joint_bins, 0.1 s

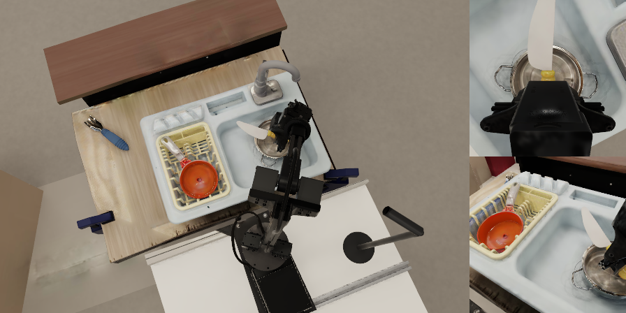R joints -36 5 36 16 49 -104, 225 -137 60, 11 14 -98, 83 -56 1, 26. Camera -36 81 1001, 26 -10 -96, -38 -92 0

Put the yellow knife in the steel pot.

128 131 128 129 125 127 0
